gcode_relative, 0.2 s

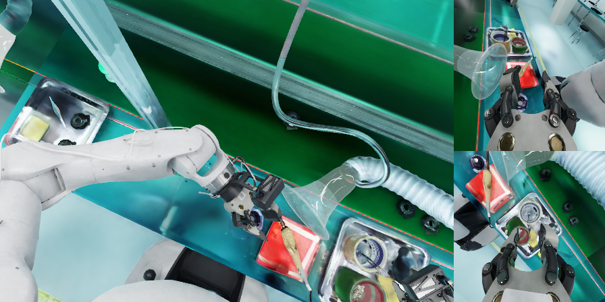R 271 -370 198, 38 41 -83, 79 -61 5, 40. L 256 -68 184, -33 -90 -29, -93 25 27, 39. Camera 231 25 907, 20 9 -98, 40 -92 0

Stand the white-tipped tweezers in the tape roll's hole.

M2
